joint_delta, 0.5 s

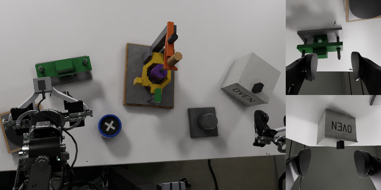R joints -46 33 18 122 37 -6 -27, 197 -305 141, 80 -12 -59, 14 99 -2, 84. L joints 20 -31 -7 122 -28 13 61, 241 263 118, 62 10 -78, -14 99 2, 61. Camera 145 200 707, 17 -25 -95, -2 -97 25

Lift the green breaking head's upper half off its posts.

R517492493493497500507500 L292589616335602547471499
